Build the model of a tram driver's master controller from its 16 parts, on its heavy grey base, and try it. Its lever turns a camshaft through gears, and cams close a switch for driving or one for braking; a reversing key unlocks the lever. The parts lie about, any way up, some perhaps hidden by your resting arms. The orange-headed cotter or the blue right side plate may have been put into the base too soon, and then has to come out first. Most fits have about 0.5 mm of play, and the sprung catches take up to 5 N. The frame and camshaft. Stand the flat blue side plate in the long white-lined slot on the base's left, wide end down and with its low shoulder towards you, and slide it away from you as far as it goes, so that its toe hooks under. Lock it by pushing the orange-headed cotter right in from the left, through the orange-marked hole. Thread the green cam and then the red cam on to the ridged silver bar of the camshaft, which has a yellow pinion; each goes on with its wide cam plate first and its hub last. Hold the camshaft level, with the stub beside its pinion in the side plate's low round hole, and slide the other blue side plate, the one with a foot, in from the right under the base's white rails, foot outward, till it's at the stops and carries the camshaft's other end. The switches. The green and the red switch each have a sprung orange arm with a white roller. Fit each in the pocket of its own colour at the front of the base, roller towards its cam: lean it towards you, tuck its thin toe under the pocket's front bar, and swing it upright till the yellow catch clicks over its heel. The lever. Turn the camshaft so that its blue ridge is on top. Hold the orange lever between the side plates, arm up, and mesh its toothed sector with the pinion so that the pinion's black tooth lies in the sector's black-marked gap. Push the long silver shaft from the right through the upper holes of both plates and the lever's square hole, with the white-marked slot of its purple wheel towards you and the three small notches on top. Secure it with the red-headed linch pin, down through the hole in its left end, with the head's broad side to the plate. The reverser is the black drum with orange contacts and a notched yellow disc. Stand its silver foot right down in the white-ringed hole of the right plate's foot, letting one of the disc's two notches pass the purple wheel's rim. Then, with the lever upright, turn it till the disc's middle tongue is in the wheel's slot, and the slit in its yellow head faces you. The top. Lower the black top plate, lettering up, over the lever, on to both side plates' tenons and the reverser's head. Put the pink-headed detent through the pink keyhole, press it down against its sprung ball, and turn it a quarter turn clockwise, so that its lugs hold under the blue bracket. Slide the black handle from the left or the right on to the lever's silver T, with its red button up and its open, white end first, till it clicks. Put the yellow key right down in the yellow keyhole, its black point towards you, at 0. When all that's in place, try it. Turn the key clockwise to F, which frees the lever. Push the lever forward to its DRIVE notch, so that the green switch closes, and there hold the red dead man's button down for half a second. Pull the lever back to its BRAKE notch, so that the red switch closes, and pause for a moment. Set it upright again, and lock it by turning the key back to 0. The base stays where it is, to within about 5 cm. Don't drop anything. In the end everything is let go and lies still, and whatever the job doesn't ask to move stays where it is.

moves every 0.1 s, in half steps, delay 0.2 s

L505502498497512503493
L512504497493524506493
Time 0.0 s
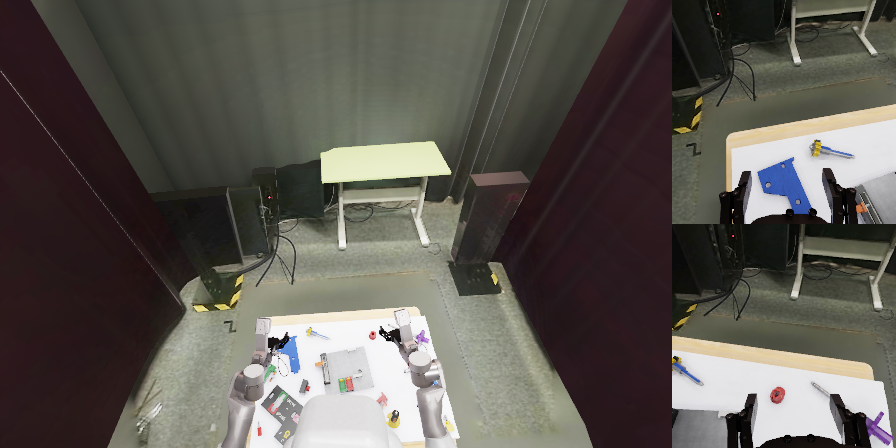C545 R541777386480556580597503522071e565772260 L431776381509556583599500489070e403766254

L518522493490540513485
L528542490487550516488e386416531
L531560485484554517484e394408543
L531566485486554518490
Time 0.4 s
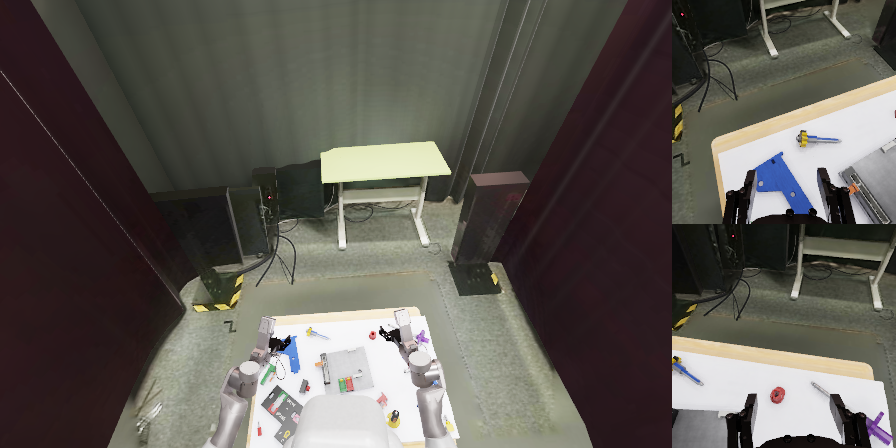C545 R541777386480556580597503522071e565772260 L436779379524561576595503467057e393759257

L532572486486552518487
L534574487484552517491
L535576489485552515487
L536576492487550514491
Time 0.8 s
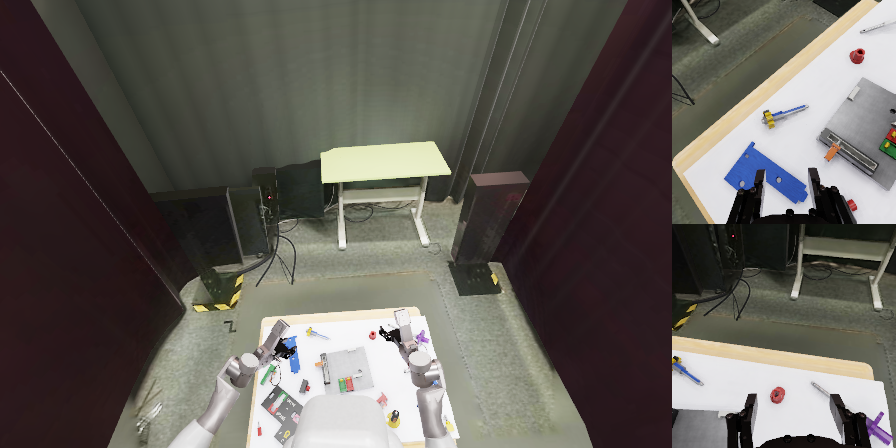C545 R541777386480556580597503522071e565772260 L444793375543572555574507433040e378745267

L538580493487548514495
L541580492487548514500
L537580494488544512500
L537580496488542512500
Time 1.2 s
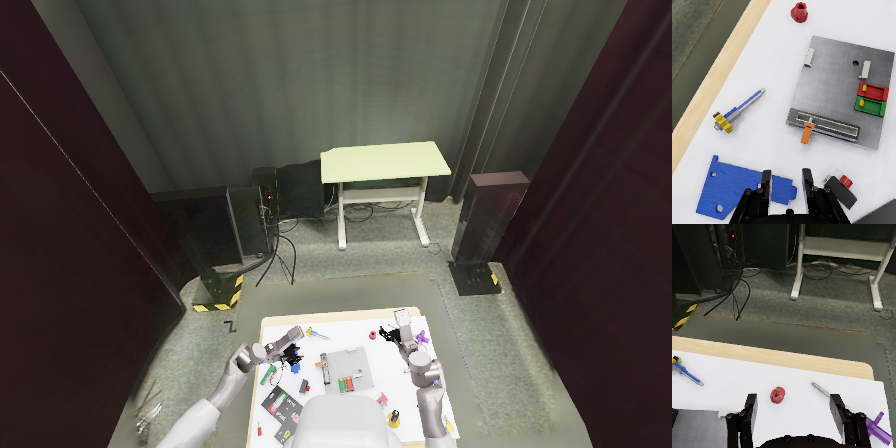C545 R541777386480556580597503522071e565772260 L452809372551581530544505411030e380743281

L526566500492530509500
L518550504493520506500
L506526502497508503500
L504508502
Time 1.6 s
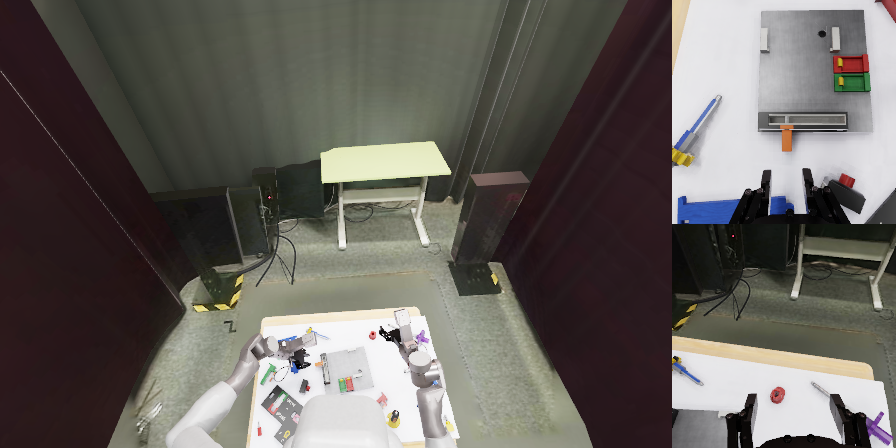C545 R541777386480556580597503522071e565772260 L458823371550586511520501402030e387745293

hold
hold
hold
L512520503
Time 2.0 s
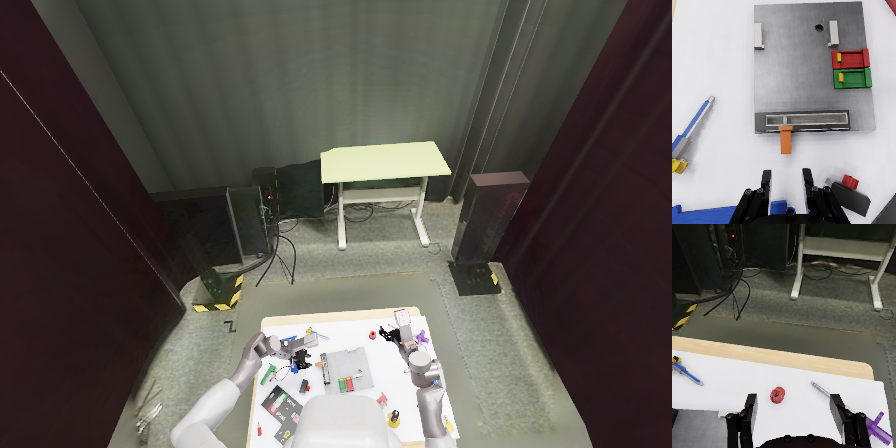C545 R541777386480556580597503522071e565772260 L458826371550586509518500402030e389745295

L521538502
L518534499
L514530497
L513528501
L516528498
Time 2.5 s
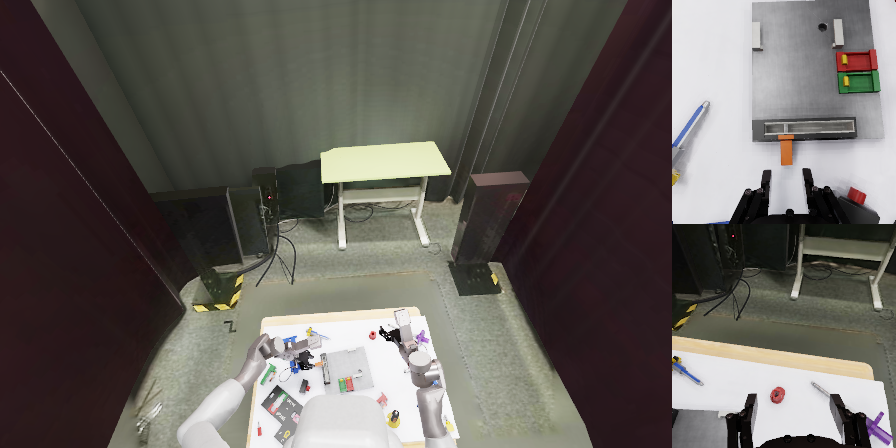C545 R541777386480556580597503522071e565772260 L461831372550586509518500402030e392747296

L512522498
L510518498
L505512498
L505512498
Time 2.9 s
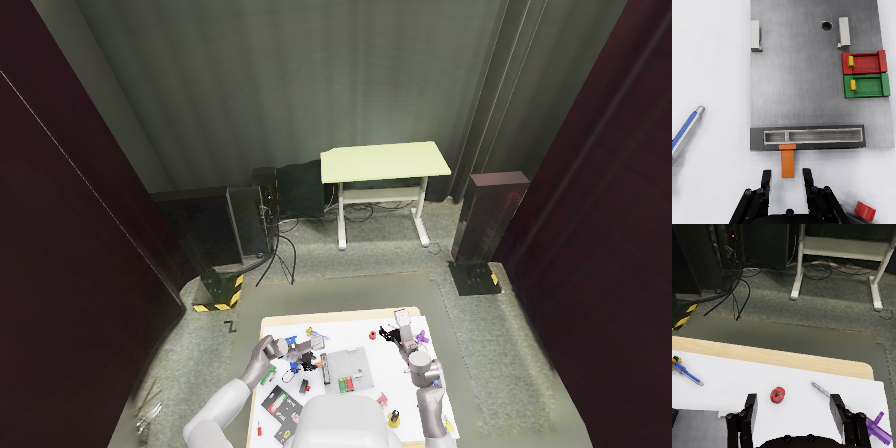C545 R541777386480556580597503522071e565772260 L464835373550586509518500402030e395749297

L506512501
L507516499
L507516499
L503510497501502498470
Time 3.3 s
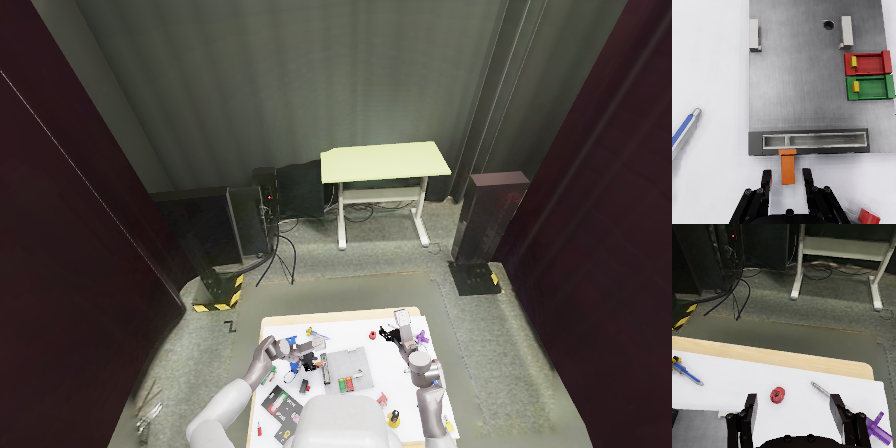C545 R541777386480556580597503522071e565772260 L465837373550586509518500402030e397750298

L503504497501502498470
L499504497500500500482
L498504499500500500488
L498502499498500499488
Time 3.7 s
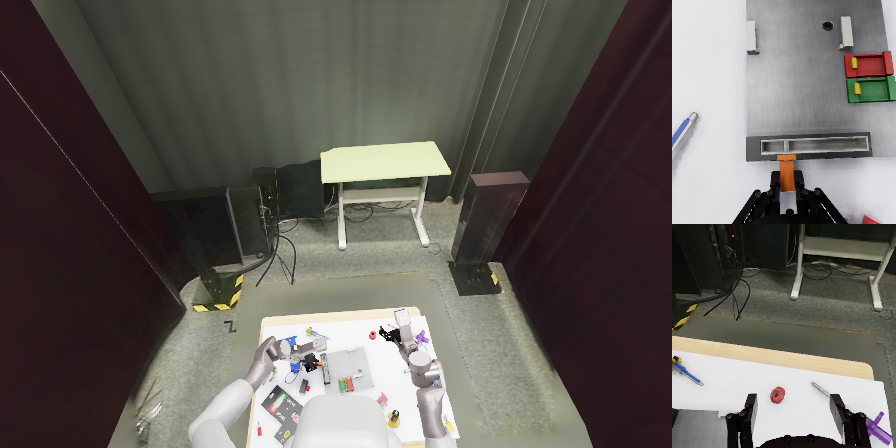C545 R541777386480556580597503522071e565772260 L466838373551586509517500401013e398751298

L498504499497498501488
L498502499
hold
hold
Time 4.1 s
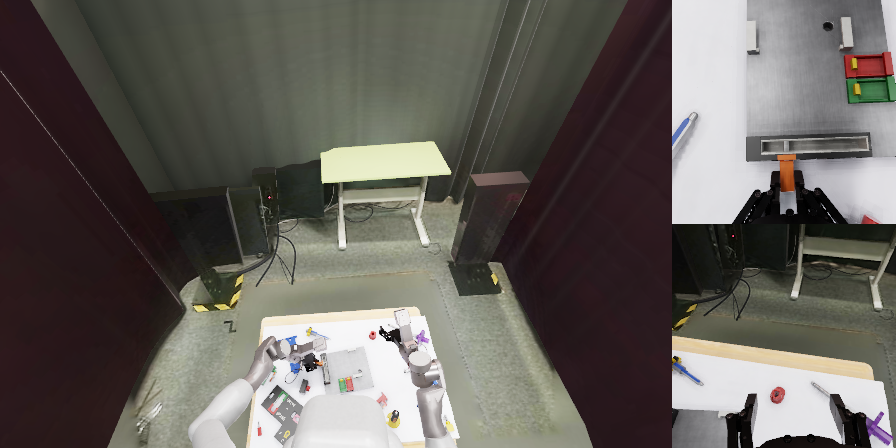C545 R541777386480556580597503522071e565772260 L466838373551586509517500402013e398751298

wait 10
L485502495
L472500494
L453500493
L446500489
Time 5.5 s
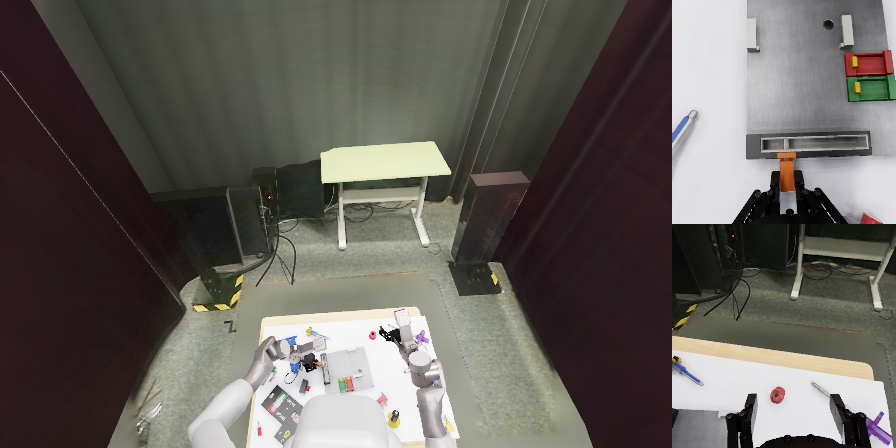C545 R541777386480556580597503522071e565772260 L465838373550586509518500402013e397750298

L461482474
L485460459
L498446469
L496442483
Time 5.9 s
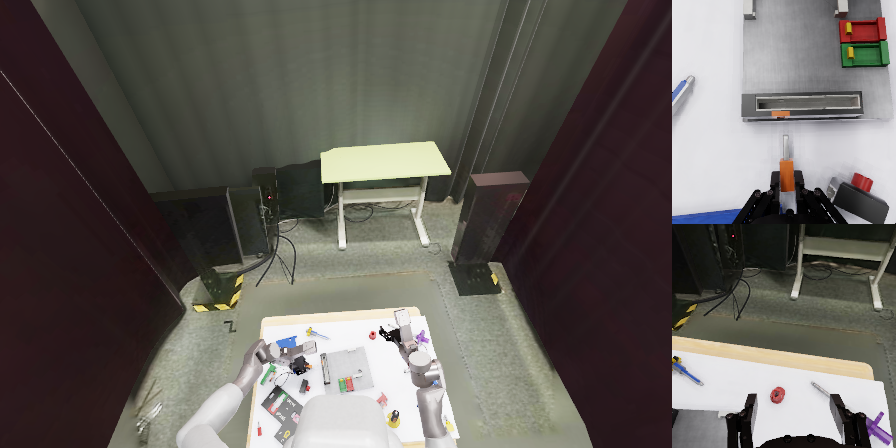C545 R541777386480556580597503522071e565772260 L456837368549587509518499402013e391748294

L493448521502490496490
L492458549503480499490
L490476578503464499490
L494488593503456499490
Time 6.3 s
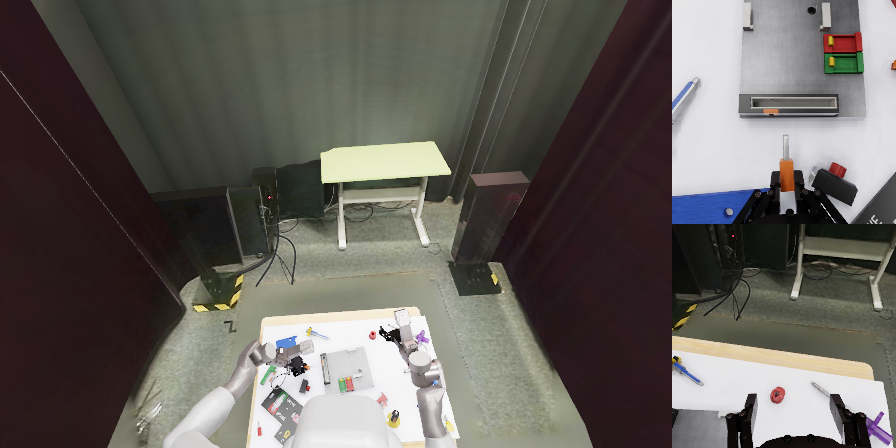C545 R541777386480556580597503522071e565772260 L454828367549586510523499403013e387746290

L497516588500456500490
L502532580501458498490
L506540551501470498490
L509542526499482497490
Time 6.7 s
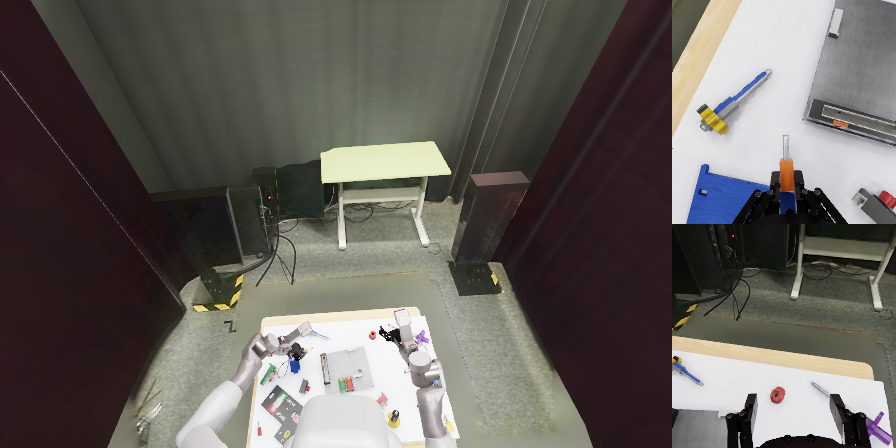C545 R541777386480556580597503522071e565772260 L451830384543587525551500414013e393749294

L508526508499494497490
L507506503
L505496504
L506494502
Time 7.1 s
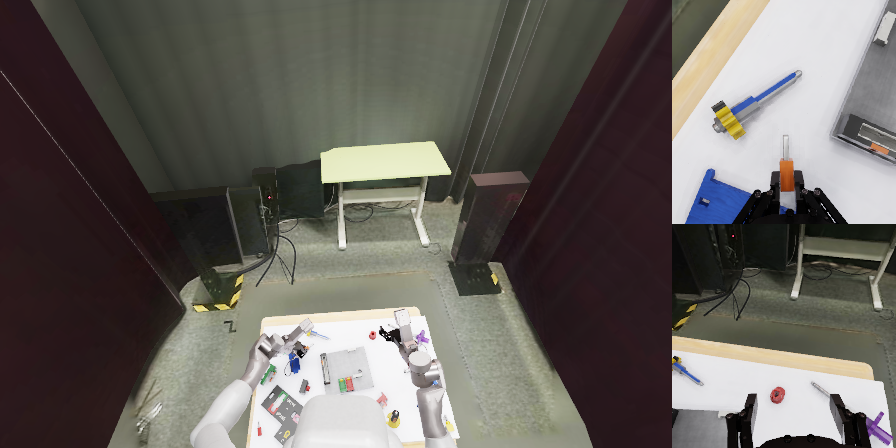C545 R541777386480556580597503522071e565772260 L452837389540587530560500420013e399753296

L506494502
L506494502
L501496503
L501496503
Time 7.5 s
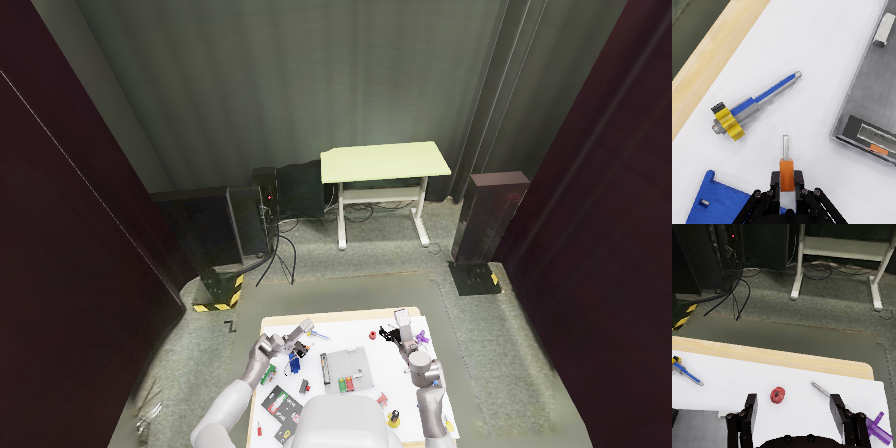C545 R541777386480556580597503522071e565772260 L452837389540587530560500420013e399753296

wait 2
L500506500
L500514500
L500518500499498502490
L501514498
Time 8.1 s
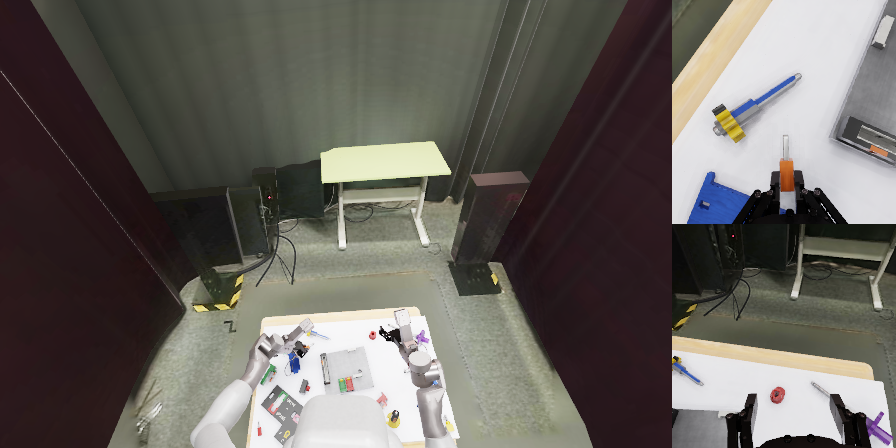C545 R541777386480556580597503522071e565772260 L452837390541586530560500420013e399753296

L500514496
L498518495
L500520496
L502516496497502501490
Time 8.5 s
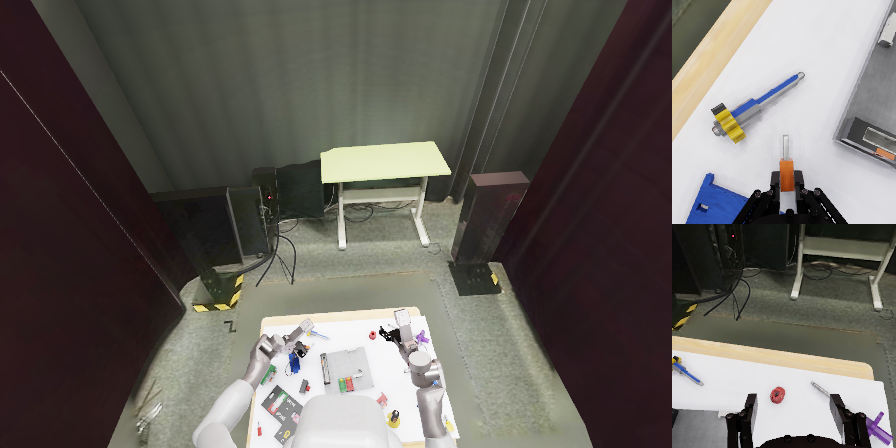C545 R541777386480556580597503522071e565772260 L452839390540586530560500420013e401754297

L502510496
hold
hold
hold
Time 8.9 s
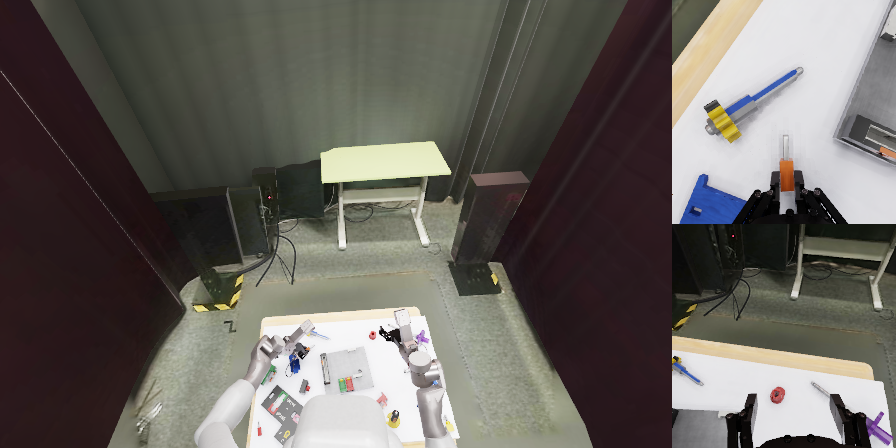C545 R541777386480556580597503522071e565772260 L452841389540587529560499420013e402754297

L500502500501500503514
L500502500499500502512
L501500498500500500509
hold
hold
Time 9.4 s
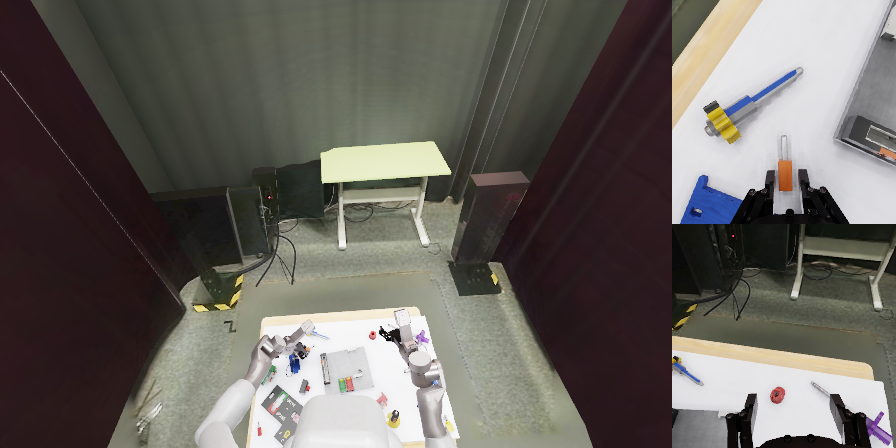C545 R541777386480556580597503522071e565772260 L453841389540587529560500420023e402754297

hold
hold
R490508498498496506500 L493488497
R478516495494492508500 L488474493
R465550491491490511500 L481460488
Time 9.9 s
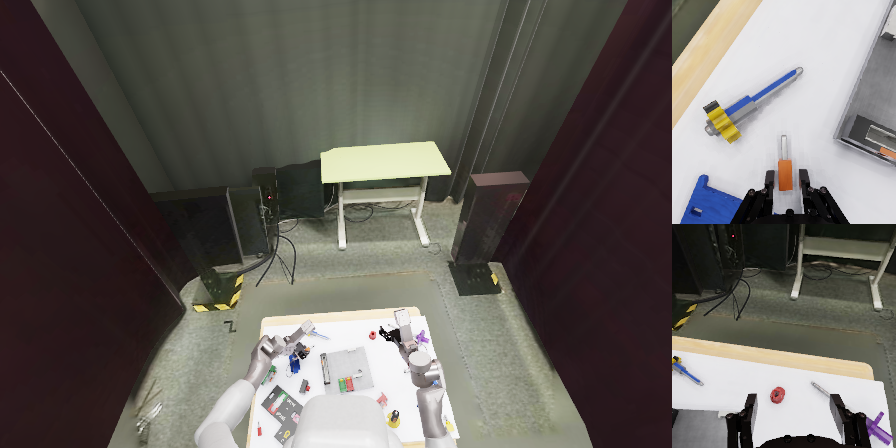C545 R540777386479556580597504523071e565772260 L452841389539587529560500420023e401754297

R452576490489486515500 L481452483
R444604484488484519500 L484450491500506500500
R445614485488486519500 L491450500501512503500
R453622484487488514500 L494444513505528513508
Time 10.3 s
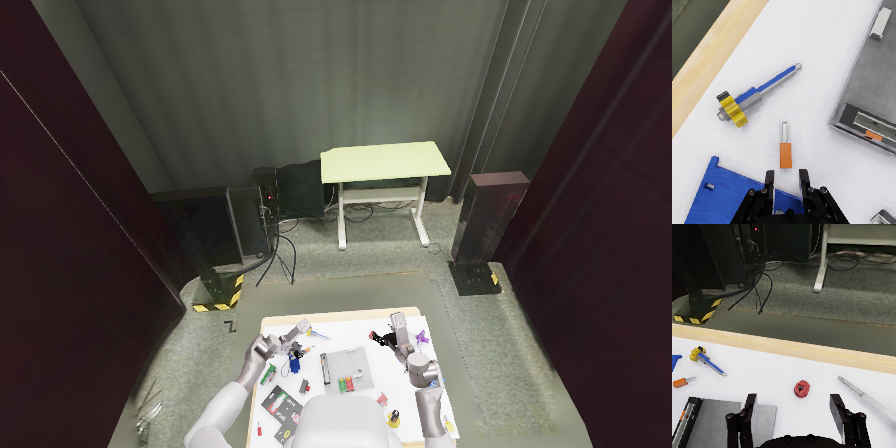C545 R533785385469558576595512530071e565772259 L449834387539587530560500420023e396752294

R458618486488488512500 L499438517508544521508
R474594489492492509500 L501442518513556525510
R489570495493496506500 L498450514514562528506
R496534500 L495464507511564531509
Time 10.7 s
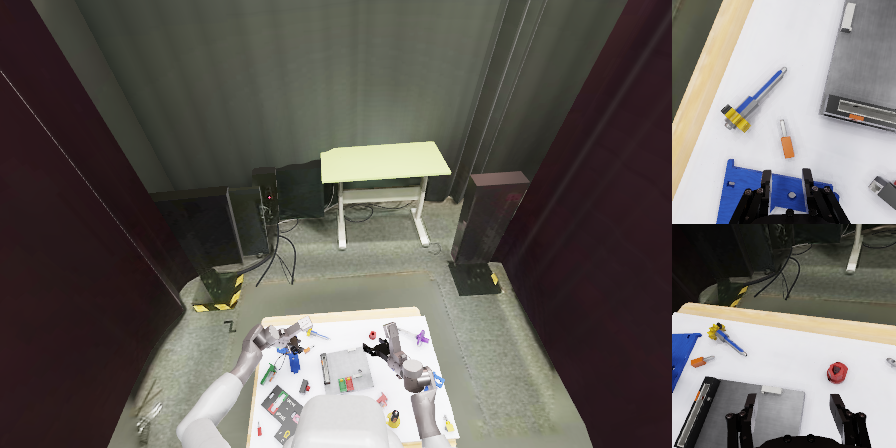C545 R523809382455558567589526538071e565771258 L448823388537590523538507408031e392744299

R497512501 L496468505512564532506
L497476501512564532508
L499482497511566531506
L498488495511568531508
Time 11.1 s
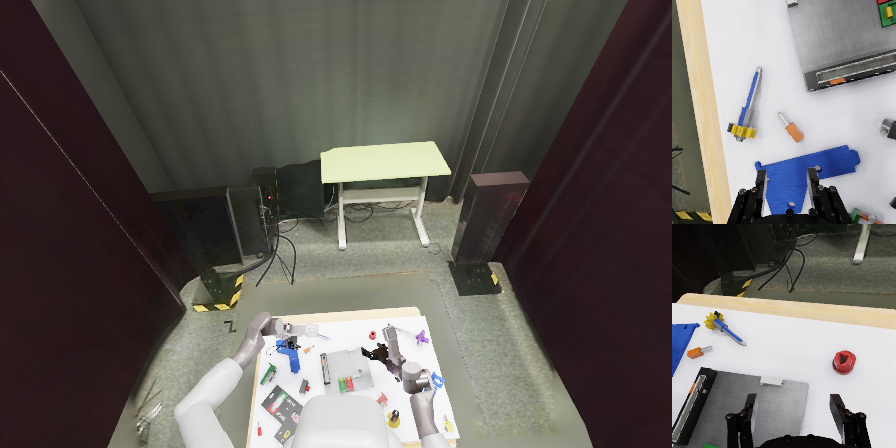C545 R522816382453559566588528538071e565772258 L447816389526595516491519402041e391735307

L494492493511566531506
L493498491511566531508e503460523
L494502489511566531506e502460520
L488510488512566532506
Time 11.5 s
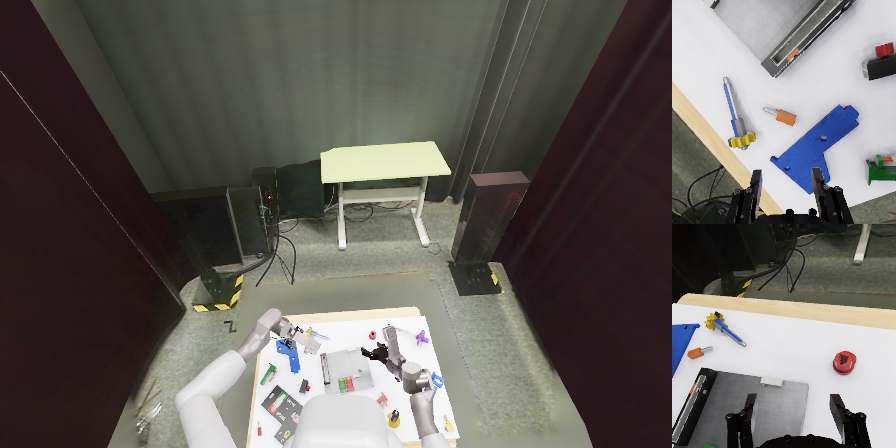C545 R522816382453559566588528538071e565772259 L446814387512598514443519420050e392729312

L489518484511566531500
L486528481508558527500
L486534481507550523500
L482542481504530515500
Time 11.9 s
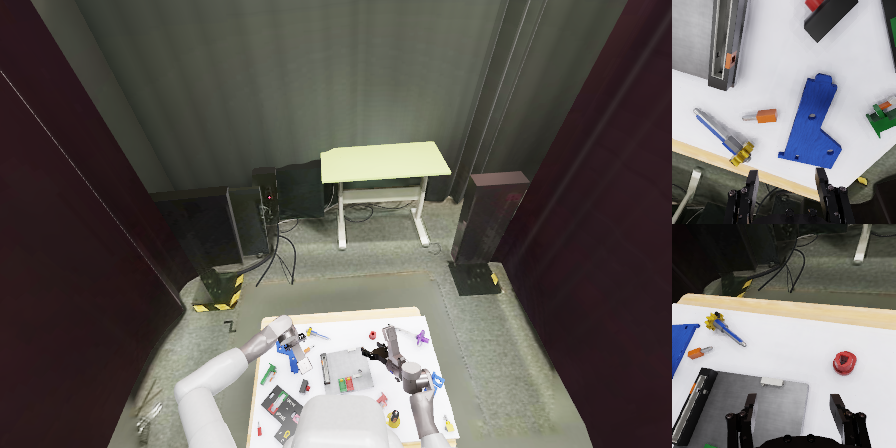C545 R522816382453559566588528538071e565772259 L444817385498598520410507456057e392724314

L480546480501514507500
L477550483499506502500
L474554484
L482534490
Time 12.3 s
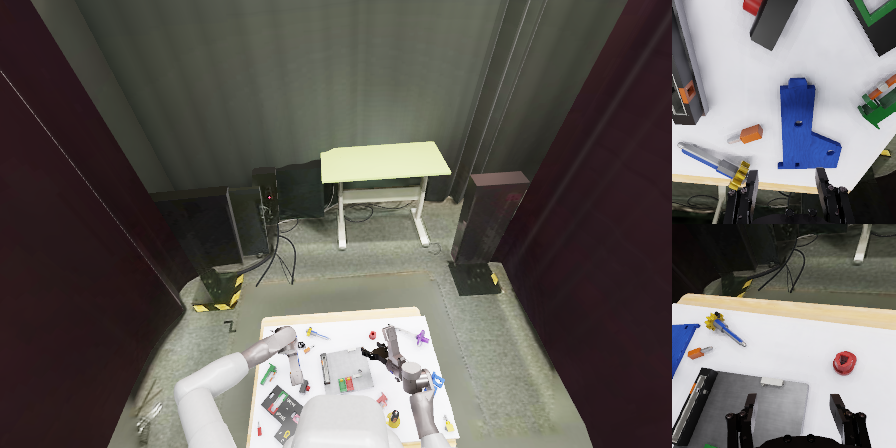C545 R522816382453559566588528538071e565772259 L441825382494597525403501475057e392725314

L492514494
hold
hold
hold
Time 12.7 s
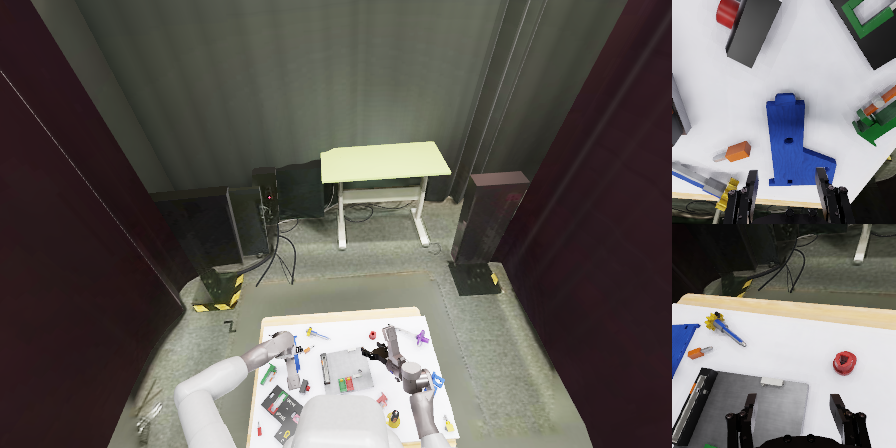C545 R522816382453559566588528538071e565772259 L438830381494597524403500475057e392727313

L498524506501500503500
L496542509
L497536503
L495530502
L496528505
L495530502
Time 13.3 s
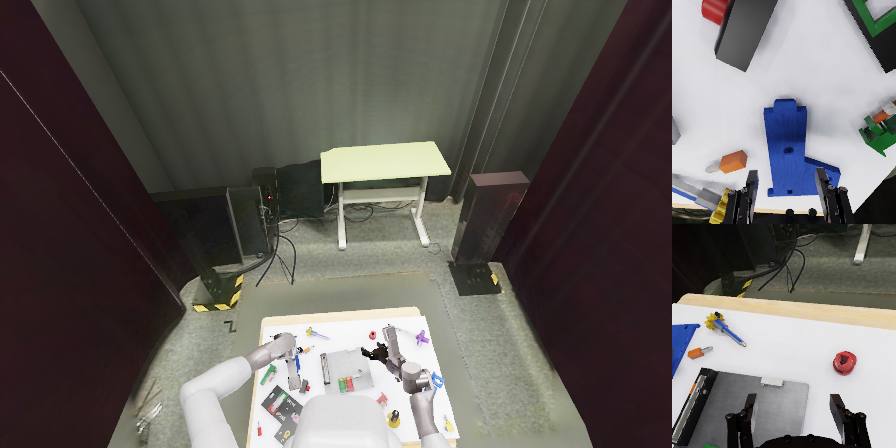C545 R522816382453559566588528538071e565772259 L438836382493597525403500475057e395729314

L497524503
L497520501
L498518499
L498516499
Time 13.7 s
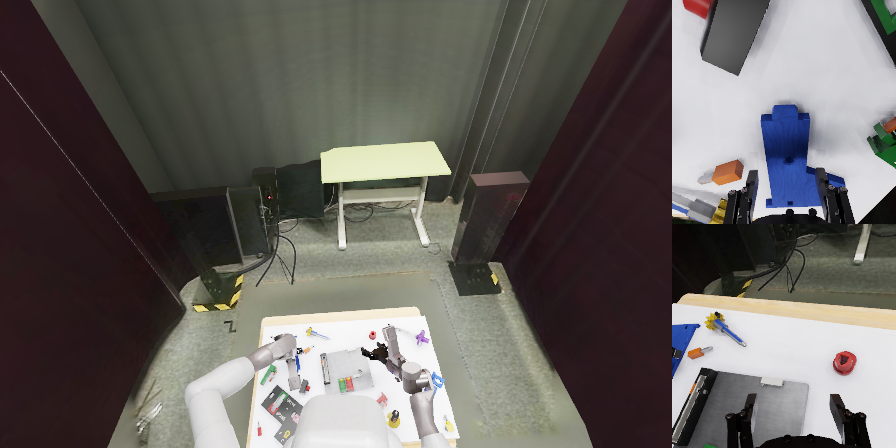C545 R522816382453559566588528538071e565772259 L437840384493597525403500475057e397731314

L499516502
L499516502
L498510499497500501460
L499504497497500501460
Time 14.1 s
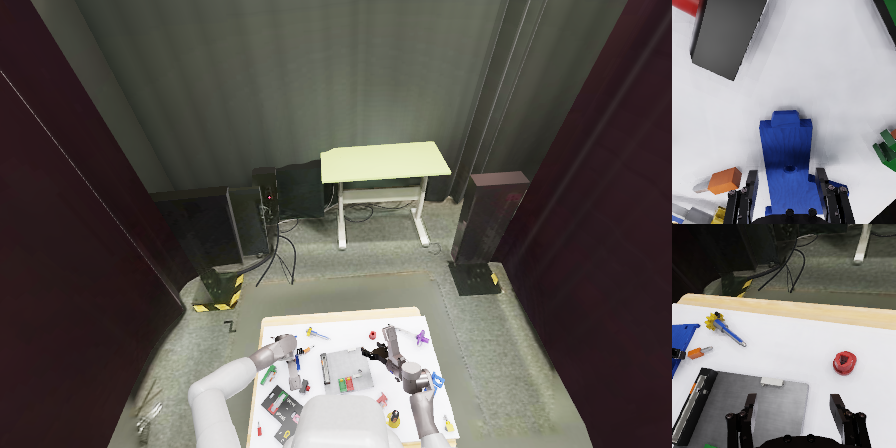C545 R522816382453559566588528538071e565772259 L437843384493597525403500475057e399733315

L498502499500500500460
L500500500500500500460
L498500499500500500460
L498500499500500500460
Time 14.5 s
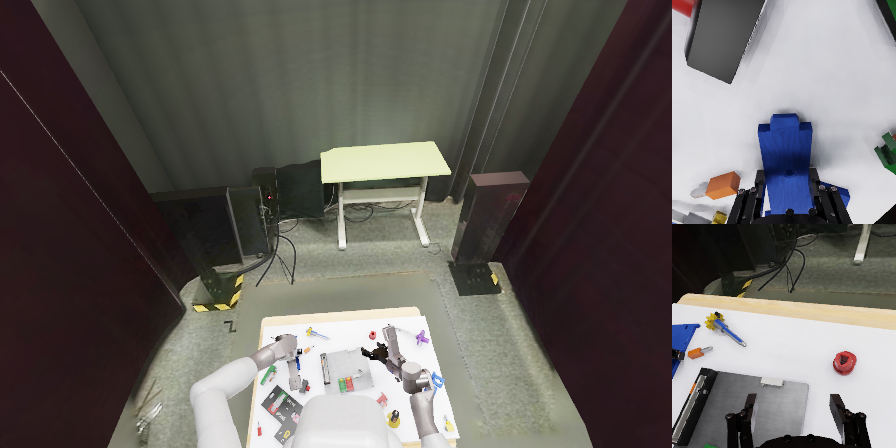C545 R522816382453559566588528538071e565772259 L437844384493597524403499475042e400733315

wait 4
R492502494500494489500 L500484500
R482504490501490478500 L500468500
R463512480504484467500 L503446508
R451522472505480459500 L506434511499498497490
R442526464508476451500 L519420521493488486490
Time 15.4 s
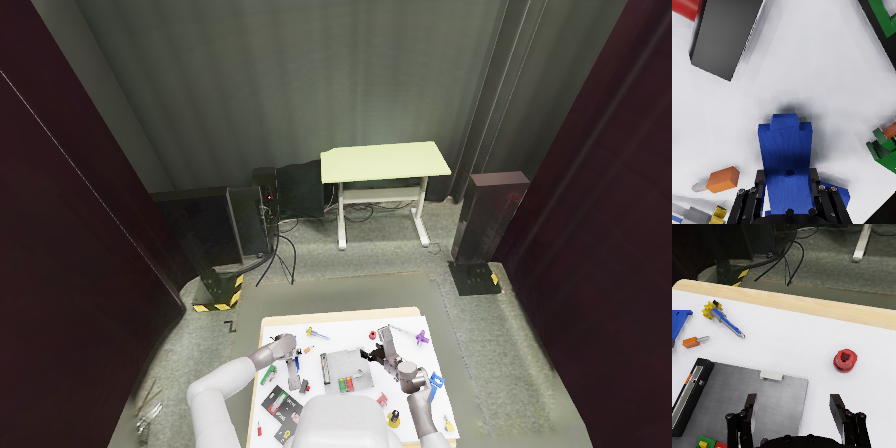C545 R520817380457564564589518542071e566771260 L437841383493597523403499475042e398731315

R441522466513474449500 L527412529486480477490
R437512464519472452500 L534410532481472468490
R440506467522470450500 L536414527477466462490
R443504471526472455500 L540424519474464458490
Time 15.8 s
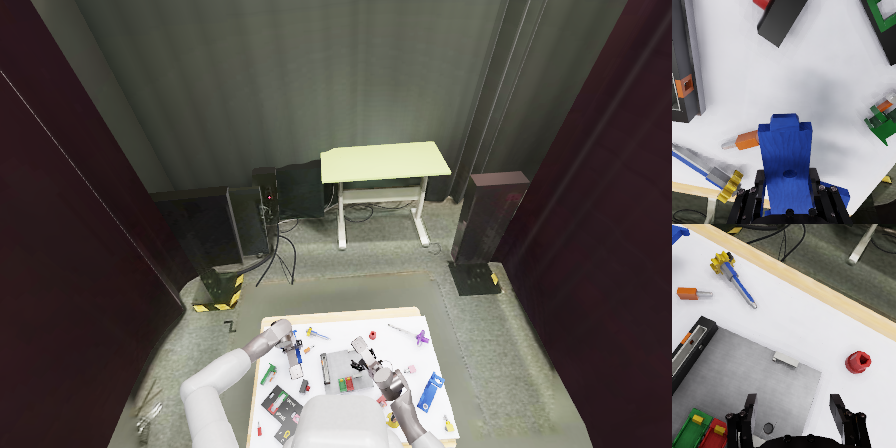C545 R510822374471572563581484556071e568771262 L441826385503599514407507465042e396726316

R446502474528472460500 L540430513473462458490
R462518477519480471500 L541440507473460458490
R477524488514486482500 L543446501471460457490
R491518496508494492500 L542456494469460456490
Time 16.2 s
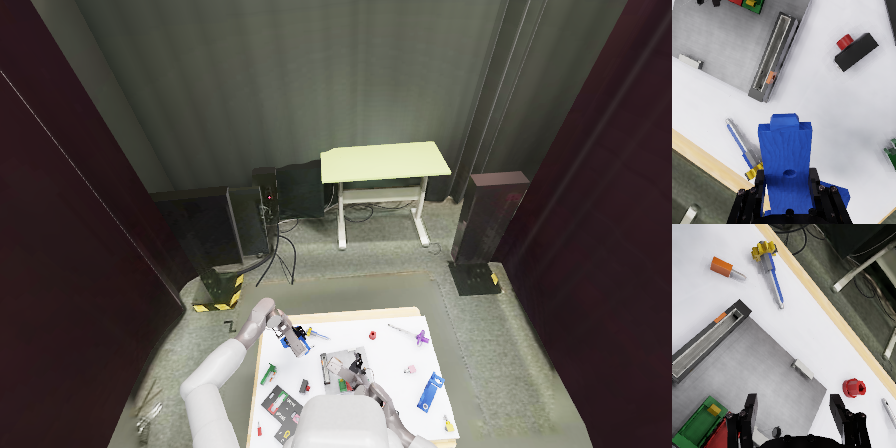C545 R500823369480567571560451563071e569771264 L450812387531595498424523439042e397725317

R497506497 L543462492468458453490
L541468487468458453490
L538474484467458455490e480518476
L539480480466458453490e476520470
